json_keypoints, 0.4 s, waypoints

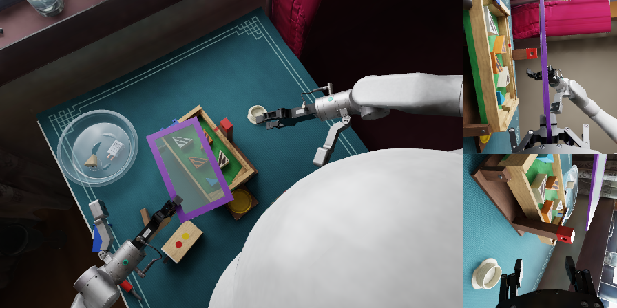R 330 -178 134, 41 76 -50, 19 47 86, 58. L 267 120 157, 32 -95 -2, -1 -2 100, 5. Camera 124 56 916, 22 -14 -97, -52 -86 0
{"right": {"points": [280.8, -269.0, 193.9, 322.8, -195.8, 100.0, 337.6, -159.4, 167.5]}, "left": {"points": [228.8, 233.3, 158.7, 266.7, 119.2, 169.0, 267.0, 119.8, 144.0]}}

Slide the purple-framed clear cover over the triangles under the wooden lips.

{"right": {"points": [341.9, -258.9, 206.1, 356.0, -218.0, 87.6, 371.9, -158.8, 135.4]}, "left": {"points": [212.6, 274.6, 134.1, 266.7, 167.3, 141.6, 267.0, 167.9, 121.6]}}
